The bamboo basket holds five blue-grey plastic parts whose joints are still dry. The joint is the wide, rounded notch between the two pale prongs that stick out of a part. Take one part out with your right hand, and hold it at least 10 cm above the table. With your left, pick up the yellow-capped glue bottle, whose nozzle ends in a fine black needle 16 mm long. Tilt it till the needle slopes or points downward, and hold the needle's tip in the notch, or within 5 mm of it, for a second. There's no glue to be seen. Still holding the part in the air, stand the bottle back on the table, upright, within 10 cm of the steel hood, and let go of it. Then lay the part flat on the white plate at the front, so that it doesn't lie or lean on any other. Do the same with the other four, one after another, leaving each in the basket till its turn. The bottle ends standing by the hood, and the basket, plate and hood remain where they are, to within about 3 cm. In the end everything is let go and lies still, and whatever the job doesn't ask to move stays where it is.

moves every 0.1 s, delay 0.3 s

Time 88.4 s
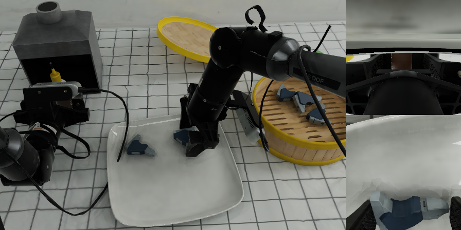C548 R504625349468595497515502401064 L439620379497518598400502497073

hold
R502486501501499500500
R505472501502499501500
R520462505509487498500
R533454510516475496500
R547455514521462492500
R556461515523456488500
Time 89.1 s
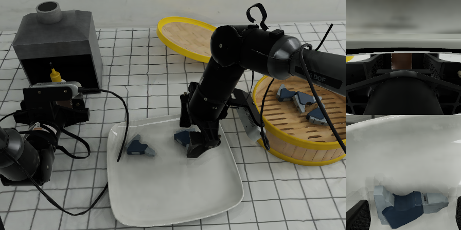C548 R505622349468595497517503401070 L439620379497518598400502497073

R561467515523453484500
R562470515522452482500
R563476515519452480500
R564481516517452478500
R566490516513451476500
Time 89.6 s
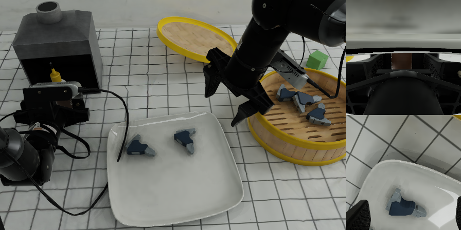C548 R523607355475596509564524427070 L439620379497518598400503497073

R567496516510451475500
R567501516506452474500
R567504516503453474500
R555504512501461478500
R544505509499469482500
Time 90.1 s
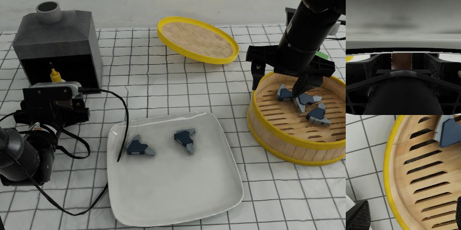C548 R548604361492598517599510489070 L439620379497518598400503497073

R525504504498482489500
R512502502499491494500
R505500500499497497500
R503498500
R503498500
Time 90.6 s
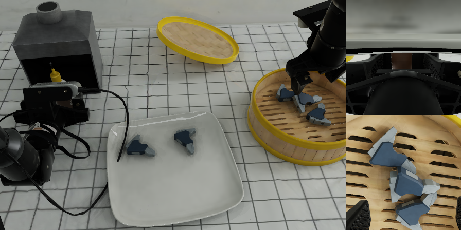C548 R567606366506598519594488533070 L439620379497518598400503497073

R503498500
R502497501
R501497501
R501498501
hold
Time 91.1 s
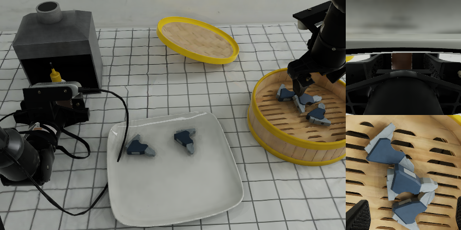C548 R568606366507598518593487535070 L439620379497518598400503497073

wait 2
R501503495499509502492
R502506490498518505492
R504511482496533508495
R505514476495543510500
R504512475495546510500
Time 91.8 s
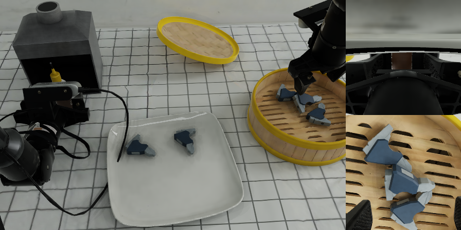C548 R568606366508598518594487532065 L439620379497517598400503497073

R503510477495544510500
R502509483497533508500
R501509487498524506500
R499509492499514504500
R498509497500509503500
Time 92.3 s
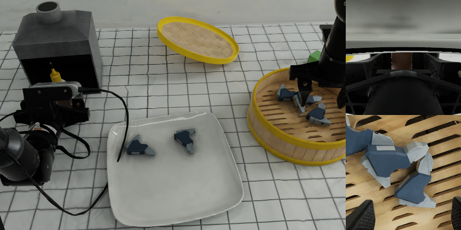C548 R569612358505600507598496480062 L439620379497517598400503497073

R498510500501505502500
R499512501501503502500
R499515501
R499516501
R499516500
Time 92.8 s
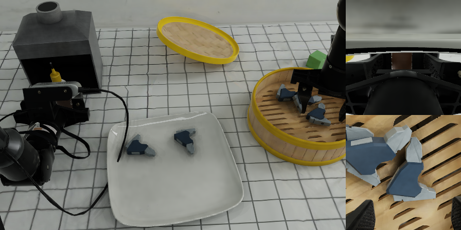C548 R570615356504600504593498465062 L439620379497517598400503497073

R499516500
R499512500
R498508499
R499508499
R499508499
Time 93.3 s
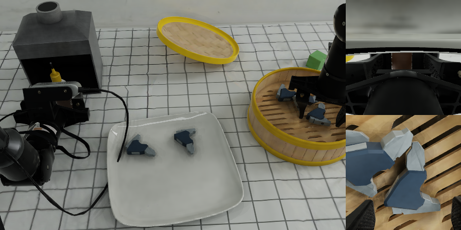C548 R570619356504600505593498464062 L439620379497517598400503497073

R498508499
R499508499
R499508499
R499507499
R499507500
R499507500
R499507499
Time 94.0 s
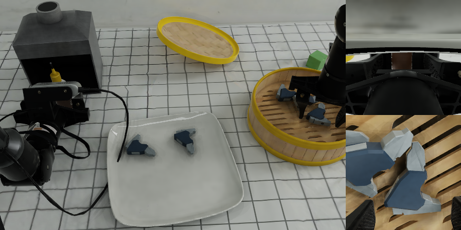C548 R570619356503600505593499464062 L439620379497517598400503497073

R499507499
R499507500
R499507500
R499507499
R499507499
R499503499
R500499499
R499499498
R499500498
R499502498
R499504498
R499506498
R499508498
R499507498
R499507498
R499507498
R499507498
R499507498
R499507498
R499507498
R499507498
R499507498
R499507498
R499507498
R499507498
R499507498
R500501499499501500493
R500495499499501500493
R499495497
R499496495
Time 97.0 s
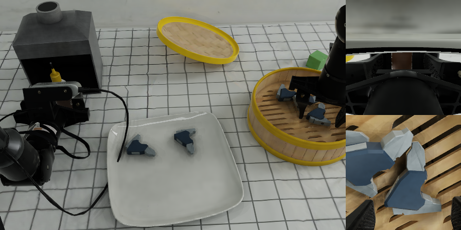C548 R570619356502600506593500463060 L439620379497517598400503497073

R499496497
R499496497
R499496497
R499496497
R499496497
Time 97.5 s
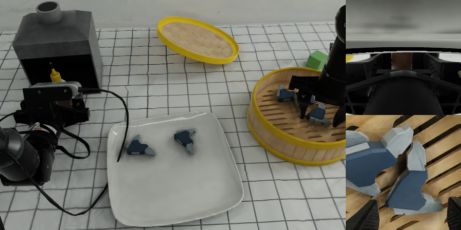C548 R569619356502600506593500462055 L439620379497517598400503497073

R499496497
R499497497
R499497498
R500497498
R500497499
R500498500
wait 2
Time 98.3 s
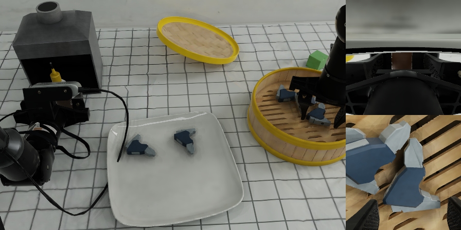C548 R570619355502600505592500462055 L439620379497517598400503497073

hold
R500505501
R500511501
R500510501
R500509502
R500506503
R500506503
R500506503
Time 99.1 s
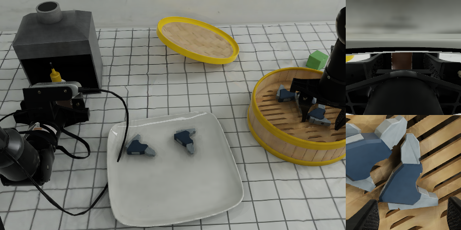C548 R570620354503600504592499462055 L439620379497517598400503497073

R500506503
R500505503
R500503502
hold
hold
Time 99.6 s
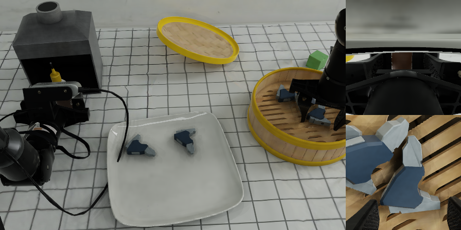C548 R570620355502600504592499462055 L439620379497517598400503497073

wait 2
R500499502
R501499504
R501499504501500500475
R501498503501499500475
R500498502500499500484
R500498501500500500484
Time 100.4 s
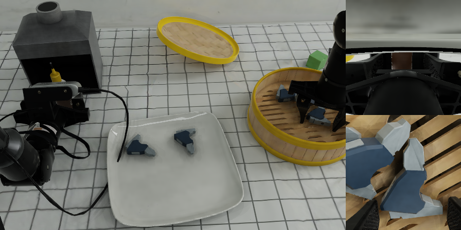C548 R570622355503600504593499462051 L439620379497517598400503497073

R500498501501500500484
R499484500
R499471500501499500490
R493456500507488500490
R488446499514478500490
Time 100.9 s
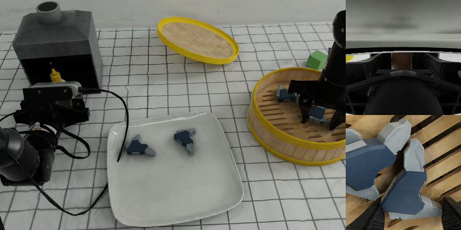C548 R570622356503600504593499462046 L439620379497517598400503497073

R481443499522467498490
R476445498526460496490
R478455500524465495490
R483464501521471496490
R491478501513483497490
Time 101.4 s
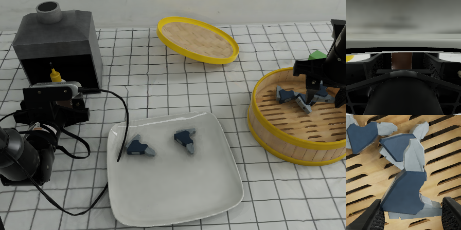C548 R567605356500598520599503485046 L439620379497517598400503497073

R495489500507491498490
R497495500503497500490
R498497499
R499496499
R499496499
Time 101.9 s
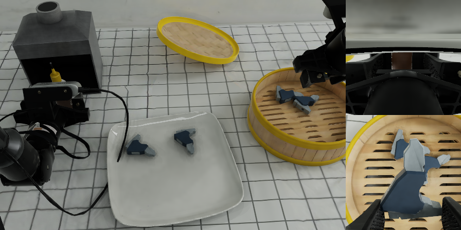C548 R562595356494592539599500515046 L439620379497517598400503497073

R499497499
R499498500
hold
hold
hold
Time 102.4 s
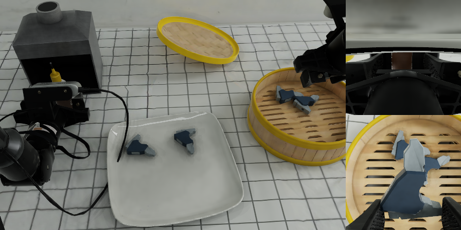C548 R562595356494591540599499516046 L439620379497517598400503497073

R490499499502493498490 L500500500500500500460
R480498499504487497490 L500500500500500500460
R465497498507477494490 L500500500500500500460
R455496498509470492490 L500500500500500500478
R447495497512465490490 L500500500500500500484
R444494497514463489490 L500500500500500500484
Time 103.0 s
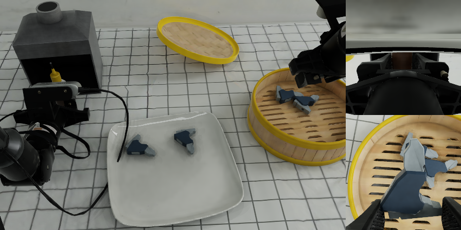C548 R559594355492590542597498525046 L439620379497517598400503497038

R443495497516462489490 L501486498500501502484
R442496498517462488490 L502472496500501504490
R441497498518463488490 L509461495503507518490
R440499498518464488490 L516455495506512532490
R438499499519465488490 L521456494508516543490
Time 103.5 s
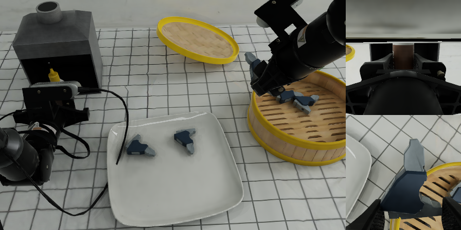C548 R537592354478584550573480566046 L439618379498518598400502497035

R436497500521465488490 L525457494510517549490
R439495501521468489490 L527459494512517551490
R442495501521470491490 L530460494513516551490
R455496501517477493490 L531461493515515551490
R465497502514483495490 L533462493516515550490
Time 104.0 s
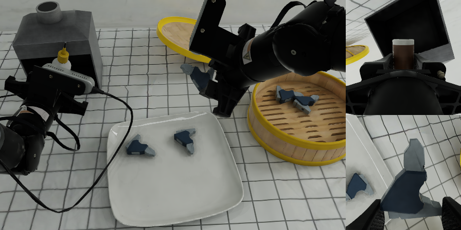C548 R514591352462574555528453583046 L446602376508511599411457512035

R480499502508491497490 L534464493518514550490
R490500503504496499490 L535466493519514550490
R496501503 L537466493521513549490
R497501504 L537465494523512549490
R497501503 L537464495525511547490
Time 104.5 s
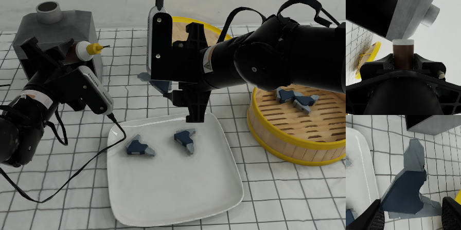C548 R499590352452567557501436577046 L458590373526504597463408513035

R497502503 L536465495527510545490
R498501503 L529471496523507536490
R499501502 L524476497519505528490
L514483499512503516490
L507488500507502508490
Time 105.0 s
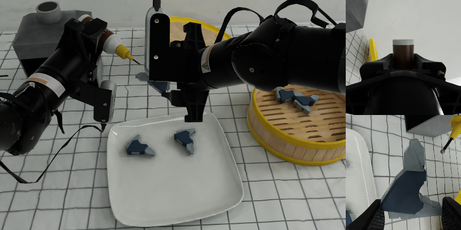C548 R498590353452566557501435576046 L471581370542499591528405486035

L503492501503501503490
L502492502
L501492502
L501492502
L501494501
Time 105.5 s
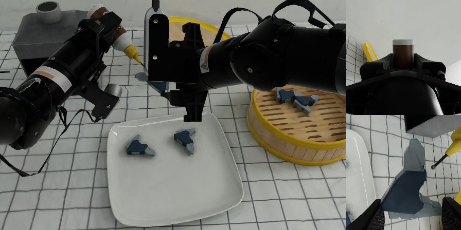C548 R498590353452566557500435576046 L474578370547497588544414474035

L501496501
hold
hold
hold
hold
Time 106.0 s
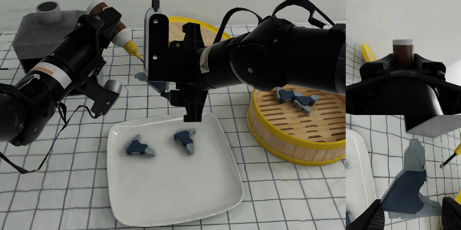C548 R498590353452566557501435576046 L474576370547496588545415473035

L505504496
L510507493
L511509491
L510510491
L504506494
L501504497
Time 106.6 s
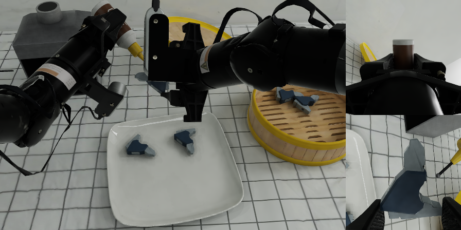C548 R498590353452566557501435576046 L477577369548497588545415472035

L498503499
L498503499
L498503499
L498503499
L499503499
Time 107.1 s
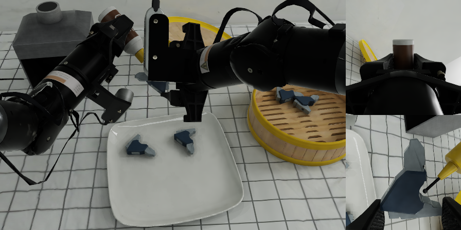C548 R498590353452566557501435576046 L479578368548497588546416472035

L499502500
L500502500
L500502500
L500502500
hold
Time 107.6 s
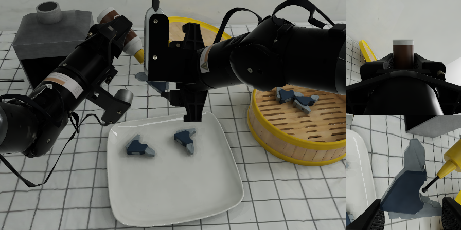C548 R498590353452566557501435576046 L479578367547496588545415472035

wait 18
L491494507500500499490
L482488513499500498490
L474495515492498486490
L469503514485495476490
L467515511479493465490
L466522510476491459490
R500500498499500499490 L463526509476489455490
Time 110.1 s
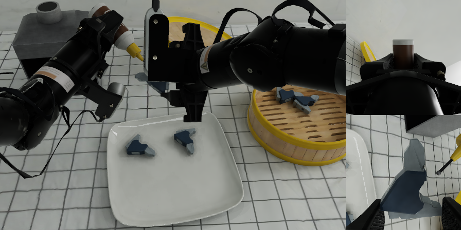C548 R498590353452566557501435576046 L474578370546496589538411476035

R501501497498500498490 L463528508477488454490
R502503495496500496490 L463529508479487453490
R504505493495500495490 L464529508480486452490
R504507491493500493490 L465529508482486451490
R504509489493500492490 L466530508483485451490
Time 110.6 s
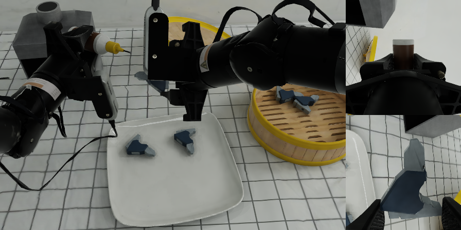C548 R498590353452566557501435576046 L464586372533502594484402507035

R503510487491499492490 L467531508485484451490
R504511485490499491490 L468532508486484451490
R505512485489499490490 L469534509488483451490
R505513484489499490490 L470533510489482451490
R505513483488498490490 L474529510493483457490
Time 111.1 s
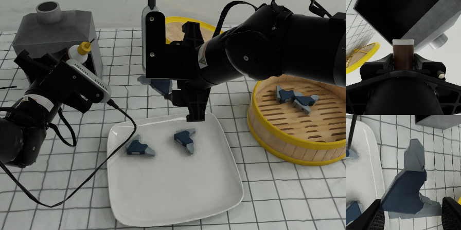C548 R499590351458574553497440580046 L452597375516509598425436518035

R505513483488498490490 L477524509495485462490
R505513483488498490490 L483519507498489474490
R505512482488498490490 L487515506500492483490
R505512483488498490490 L492513505502496492490
R505511483489497491490 L494512505503498496490
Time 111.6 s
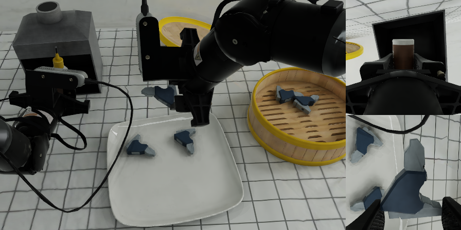C548 R501592347466584543490452587046 L442611378501519598400492503035

R505510485490497492490 L496510505503499498490
R504509486491497493490 L496510505503499499490
R503508487492498494490 L496503505504499500490
R503508488492498494490 L496499504
R502507489493498495490 L496499503
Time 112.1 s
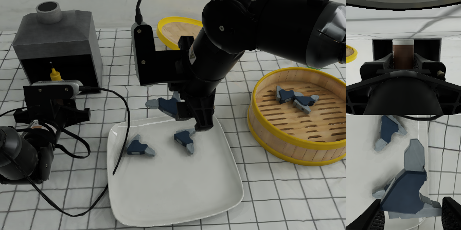C548 R503594343475591532484463592046 L440619378498520598400502498035

R502507489494498496490 L497499502
R502506490495498497490 L497499502
R501505492496498497490 L497499502
R501504493497498498490 L497499502500499500540
R501504493497499498490 L497499502500500500540
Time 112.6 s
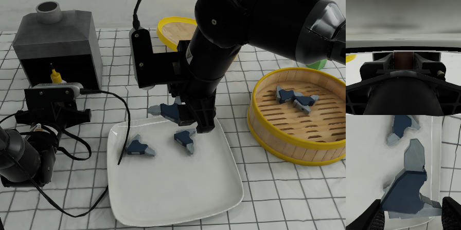C548 R504595341479594527482470594046 L440620379498517598400502498035

R500504493497499498490 L498499501500500500531
R500504493497499498490 L499500500499500500511
R500504495
R500502497 L502501500
hold
